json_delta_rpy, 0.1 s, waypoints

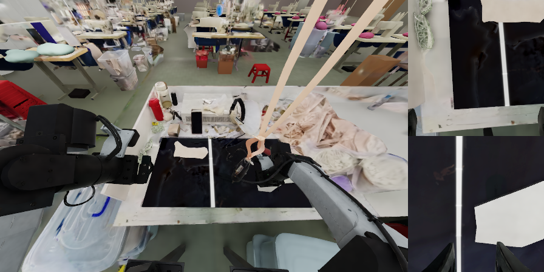R 330 -246 71, 9 1 -100, 11 -99 0, 35. L 280 237 301, 45 1 -89, -1 -100 -1, 98. Camera 144 22 629, 63 2 -78, 5 -100 1

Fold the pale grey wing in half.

{"right": {"position": {"x": -4.0, "y": -0.4, "z": -14.2}, "rotation": {"roll": -0.2, "pitch": -0.1, "yaw": -0.2}, "grip": 0.35}}
